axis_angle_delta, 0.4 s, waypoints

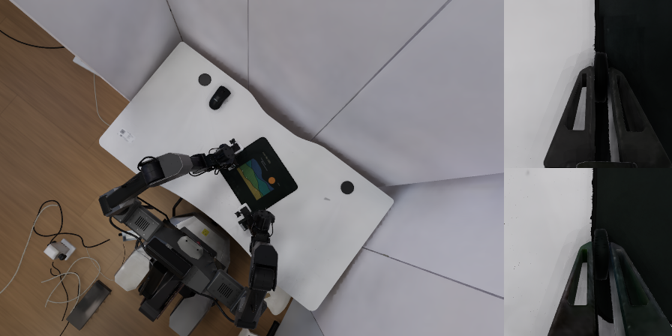R 297 -84 14, 21 59 -78, 95 -32 1, 9. L 460 103 18, 57 -19 -80, -32 -95 0, 9. Camera 345 -74 1369, 8 6 -99, 63 -78 0

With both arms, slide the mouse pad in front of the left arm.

right position: -0.3 -0.3 0.9; rotation: -0.63 0.72 -0.28 1.2; gripper: 0.0
left position: -0.2 0.1 0.8; rotation: 0.46 0.74 0.49 0.8; gripper: 0.0
